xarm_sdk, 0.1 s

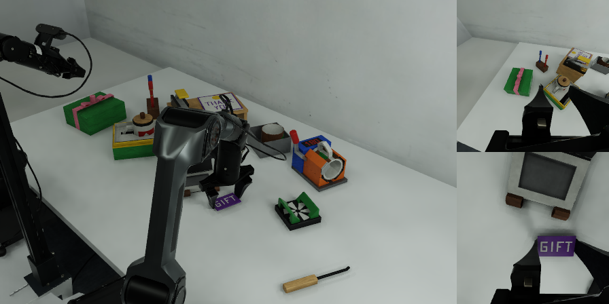R 358 -108 19, 3 14 -99, 97 -26 -1, 69. L 250 359 262, 80 21 -57, 24 -97 -2, 49. Camera -274 -748 738, 60 59 -54, 70 -71 -1
right.set_servo_cartesian([358.4, -107.6, 18.6, -179.3, -8.2, 74.9])
right.set_gripper_position(588)
left.set_servo_cartesian([249.7, 358.9, 262.3, -178.3, -55.2, 12.4])
left.set_gripper_position(419)

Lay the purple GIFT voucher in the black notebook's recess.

right.set_servo_cartesian([359.2, -102.3, 49.1, -179.7, -8.4, 73.9])
right.set_gripper_position(552)
left.set_servo_cartesian([249.8, 359.0, 262.5, -178.2, -55.1, 12.5])
left.set_gripper_position(424)
